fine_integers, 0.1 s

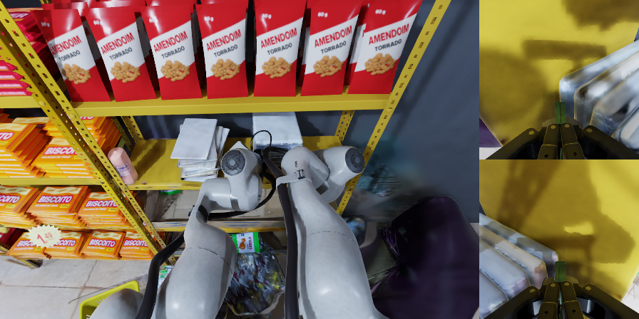R 528 -283 17, 60 24 -76, -79 7 -61, 0. L 536 -163 20, 55 -34 -76, 79 -6 61, 0. Camera -62 -47 752, 66 -3 -75, -8 -100 -3
52796,-28335,1714,-17551,17384,-3684,0,53566,-16301,2042,18857,15717,2863,1

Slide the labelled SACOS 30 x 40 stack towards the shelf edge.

52199,-27974,1954,-17517,17353,-3709,45,53241,-15818,2281,18777,15699,3024,41
